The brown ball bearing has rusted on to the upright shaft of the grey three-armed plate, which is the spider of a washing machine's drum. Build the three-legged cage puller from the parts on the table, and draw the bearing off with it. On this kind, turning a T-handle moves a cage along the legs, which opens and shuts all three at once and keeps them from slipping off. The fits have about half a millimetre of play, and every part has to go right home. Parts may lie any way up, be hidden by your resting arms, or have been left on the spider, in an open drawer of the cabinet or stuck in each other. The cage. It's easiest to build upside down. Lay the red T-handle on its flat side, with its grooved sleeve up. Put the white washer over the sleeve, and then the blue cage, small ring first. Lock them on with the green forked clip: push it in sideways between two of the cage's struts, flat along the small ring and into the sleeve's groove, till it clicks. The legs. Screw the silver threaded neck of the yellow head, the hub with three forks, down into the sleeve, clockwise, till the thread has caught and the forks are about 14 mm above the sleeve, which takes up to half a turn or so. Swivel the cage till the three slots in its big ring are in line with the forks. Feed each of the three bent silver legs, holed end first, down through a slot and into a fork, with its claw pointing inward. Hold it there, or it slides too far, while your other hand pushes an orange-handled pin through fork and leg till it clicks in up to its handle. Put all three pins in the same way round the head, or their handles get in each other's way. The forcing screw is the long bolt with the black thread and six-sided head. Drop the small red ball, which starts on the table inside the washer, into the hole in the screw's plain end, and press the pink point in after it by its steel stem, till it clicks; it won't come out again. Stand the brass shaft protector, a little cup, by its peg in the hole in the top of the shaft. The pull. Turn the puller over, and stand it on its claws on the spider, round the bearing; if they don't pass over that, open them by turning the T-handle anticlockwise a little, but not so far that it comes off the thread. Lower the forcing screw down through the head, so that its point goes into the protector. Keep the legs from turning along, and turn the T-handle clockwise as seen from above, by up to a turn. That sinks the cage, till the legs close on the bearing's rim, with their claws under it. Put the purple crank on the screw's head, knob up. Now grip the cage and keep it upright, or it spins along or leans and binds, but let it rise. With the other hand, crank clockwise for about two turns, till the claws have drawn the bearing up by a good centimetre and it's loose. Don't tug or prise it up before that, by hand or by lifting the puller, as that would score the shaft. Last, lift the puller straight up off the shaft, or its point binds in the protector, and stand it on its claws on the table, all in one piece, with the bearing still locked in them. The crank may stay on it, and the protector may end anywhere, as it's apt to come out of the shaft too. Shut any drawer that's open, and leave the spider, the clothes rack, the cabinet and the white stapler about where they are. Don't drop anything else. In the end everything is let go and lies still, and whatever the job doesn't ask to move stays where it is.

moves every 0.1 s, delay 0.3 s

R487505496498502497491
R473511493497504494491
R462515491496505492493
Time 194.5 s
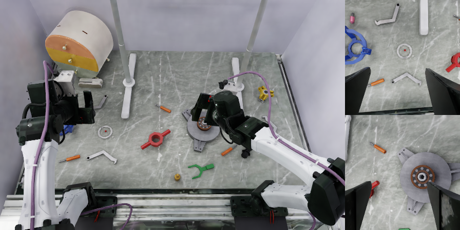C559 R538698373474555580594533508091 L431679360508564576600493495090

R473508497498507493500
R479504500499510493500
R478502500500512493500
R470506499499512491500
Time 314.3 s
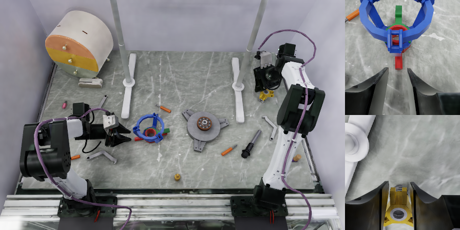C559 R609728423478587543590501543034 L469724360595526518519499402031

R500491501502500500466
R500493501502500500466
R500495500501500500473
R500498500501500500473
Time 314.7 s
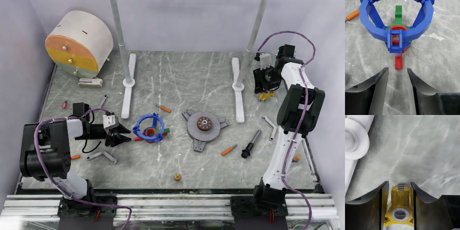C559 R609729422478588543590502543031 L469724360595526518519499402031

R500499501500500500473
hold
hold
hold
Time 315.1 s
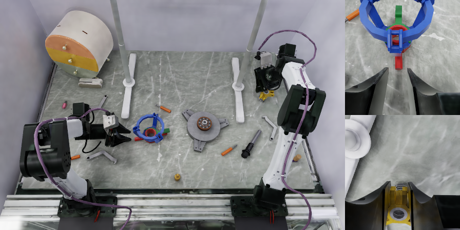C559 R609727422478587544590501543027 L469724360595526518519499402031

hold
R500494501
R500488500
R500474500
R500462500
R509455491502501500490
R517455480
R523455464502502501490
R528455456503502502490
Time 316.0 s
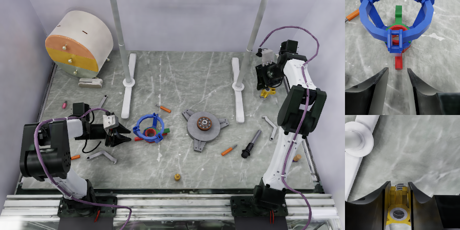C559 R609721422478587544590501543027 L469724360595526518519499402031

R518460445503502504490
R505464440503501505490
R490475444502499505490
R482482451501498505490
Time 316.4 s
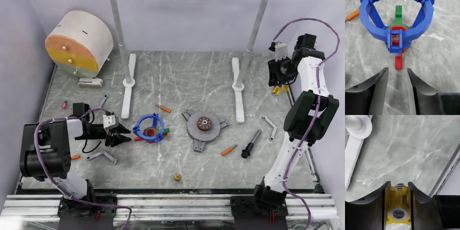C559 R617705414482585549592496540027 L469724360595526518519499402031

R480489458501499505490
R485500472499499505490
R484503472499500506490
R482502472499500506490
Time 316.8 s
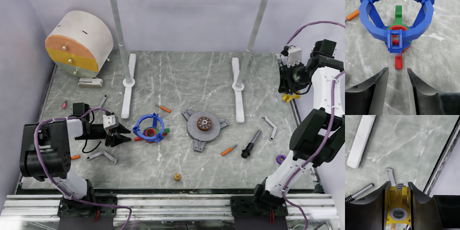C559 R616693397482582554592495539027 L469724360595526518519499402031

R478502464500501506490
R483498475501501505490
R480497475501501505490
R477500475500501505490
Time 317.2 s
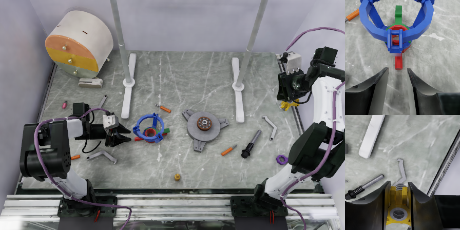C559 R611691387480582554592496539027 L469724360595526518519499402031

R471506467498501506490
R477506476498501506490
R476503477499501505490
R475505475498501505490
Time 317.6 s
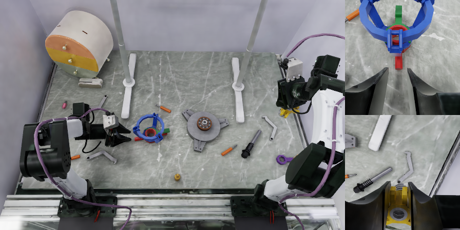C559 R607688377481580557592495538027 L469724360595526518519499402031

R470509468496501506490
R477507476496501505490
R478506475496502505490
R477509474495503505490
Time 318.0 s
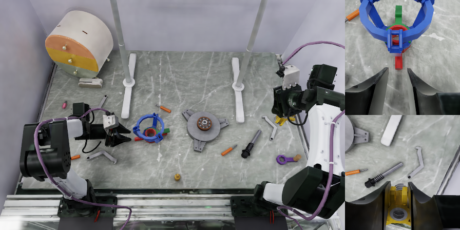C559 R599686368480578560592495538027 L469724360595526518519499402031

R472512467494503505490
R479510474495503504490
R481508475495504503490
R480510474494505503490
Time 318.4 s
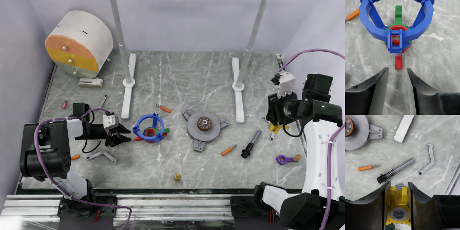C559 R592684360477576561592496539027 L469724360595526518519499402031

R479512474493504503490
R473520480491510504490
R470525487490518504490
R473526495490519503490
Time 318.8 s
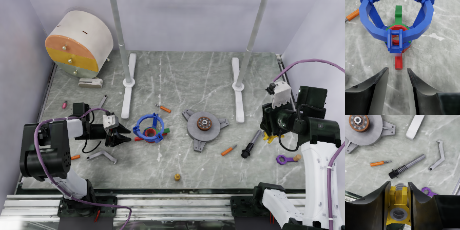C559 R584681351476573564592495540027 L469724360595526518519499402031

R475528502490525503490
R477526508493530502490
R478524510495529501490
R474528509495529501490
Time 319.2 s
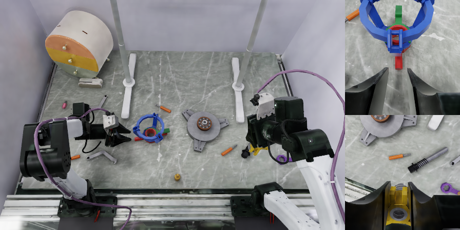C559 R572686342475577559593501538027 L469724360595526518519499402031

R474530510496531501490
R474530510497530500490
R472533508497528501490
R472534509498529501490
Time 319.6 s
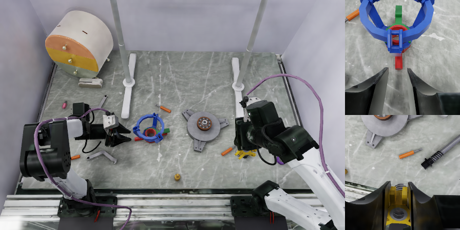C559 R564692341484581557598505521027 L469724360595526518519499402031

R472536507499528501490
R470538506499527500490
R471540505499526500490
R472541505499526500490
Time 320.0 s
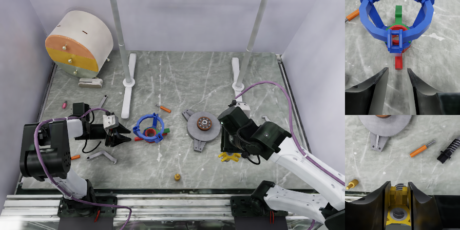C559 R554700340494584554600506501027 L469724360595526518519499402031

R482529506501520500490
R484529505502518500490
R487528505502516499490
R486530504501515498490
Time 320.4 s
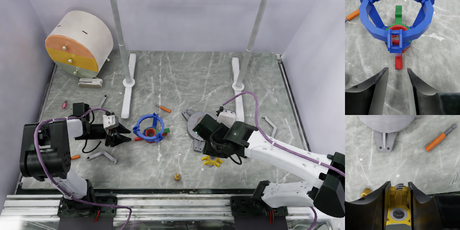C559 R544711339504587549598506482027 L469724360595526518519499402031

R489531503500513497490
R492526504501512497490
R494520504502510497490
R498518504502507496490
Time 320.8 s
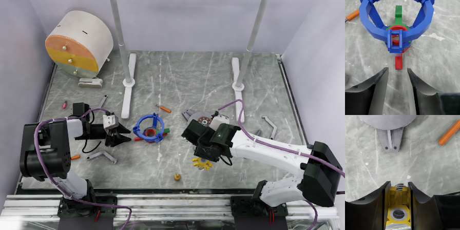C559 R538718339508588546595507470027 L469724360595526518519499402031

R501517504503505496490
R503517505503504496490
R505519504503503495490
R507521503502502494490
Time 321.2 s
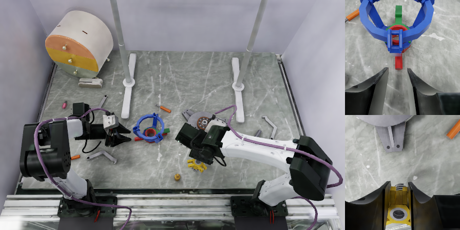C559 R535722339510589545593508464027 L469724360595526518519499402031

R508521502502502493490
R508517502502502493490
R508515502502502493490
R509513502501502493523
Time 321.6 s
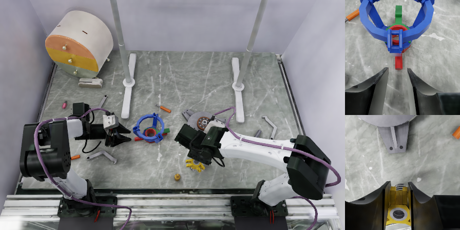C559 R534724339509589546592510463027 L469724360595526518519499402031

R510513502501502493523
R510513502501502493521
R510513502501502493500
R510512501501502493500
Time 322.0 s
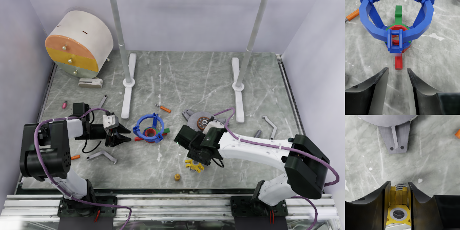C559 R533725340508588546592511463037 L469724360595526518519499402031

R508507500501501495500
R504502501
hold
hold
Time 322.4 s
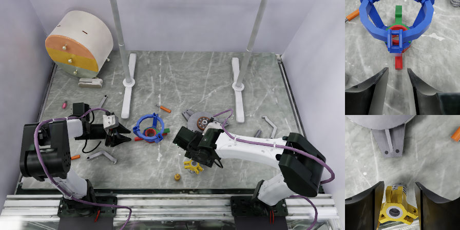C559 R535728340513588546592506461049 L469724360595526518519499402031

hold
hold
hold
hold
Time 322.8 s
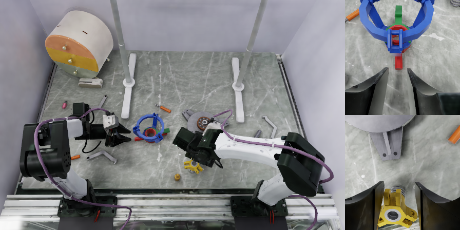C559 R536728340515587547592505461049 L469724360595526518519499402031

R500493499 L502494491495493502518
R500486499 L503488481490487504518
R499475499 L508485476486481506513
R498464500 L512484480484479506500
R508458503502494502500 L514491487481477506500
R521459505503489501500 L512497490478476506500
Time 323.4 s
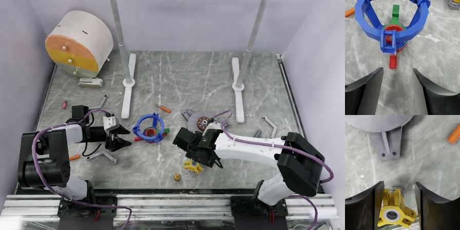C559 R536728340516587547592504461049 L469722356593529522525495403048

R529467504503486499500 L508501494481477505500
R537471504503484497500 L506502496482477505500
R540476503502481494500 L506504495483477505500
R539478503501480494500 L507503495484478506500
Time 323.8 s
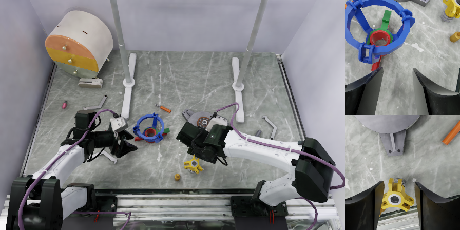C559 R537716341509586551594510466049 L475716349587538531538486409049

R537476504502478494500 L507503493484477506500
R536476502501477495500 L507502495484476506500
R533479501500476495500 L506499498486476506500
R532478500500475496500 L508494501487476506500
